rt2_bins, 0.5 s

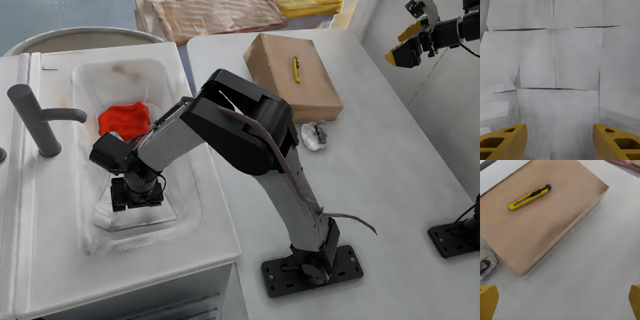R 417 -125 214, 55 51 -66, 67 -74 -2, 94. L 255 537 -55, 20 23 -95, 10 -97 -21, 47. Camera -169 448 670, 56 -21 -80, -23 -97 9

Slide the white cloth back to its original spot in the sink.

0 128 128 128 128 128 128 0 126 130 128 130 129 131 125
